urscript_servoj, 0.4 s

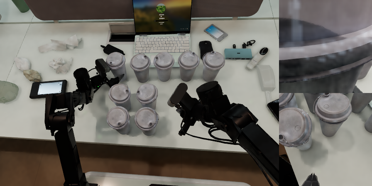R joints 35 78 72 -42 -18 -20, 281 -52 219, 33 60 -73, 87 -49 -1, 0. L joints 7 134 75 44 58 13, 549 230 59, 62 -77 -16, -78 -63 2, 69. Camera -14 -17 930, 45 14 -88, 8 -99 -11
servoj([0.6124, 1.3678, 1.2558, -0.7348, -0.3121, -0.3466]) # right
rq_move(255) # right
servoj([0.1206, 2.3439, 1.3078, 0.7599, 1.0062, 0.2289]) # left
rq_move(55) # left

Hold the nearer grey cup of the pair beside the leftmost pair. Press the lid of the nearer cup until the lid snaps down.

servoj([0.1308, 2.3311, 1.2906, 0.7512, 1.0161, 0.2348]) # left
rq_move(0) # left
